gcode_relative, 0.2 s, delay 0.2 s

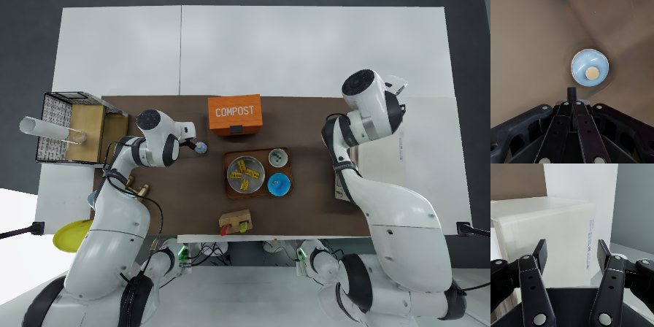R 659 -556 284, -5 -75 -66, -4 -65 76, 56. L 608 270 93, 0 0 -100, -54 -84 0, 0. Camera 435 -17 874, 9 0 -100, 0 -100 0

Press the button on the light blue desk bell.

T1 G91 G1 X-0.1 Y1.8 Z-0.8 A-0.2 B-0.2 C-0.2 S56.3
T2 G91 G1 X0.1 Y-0.1 Z0.3
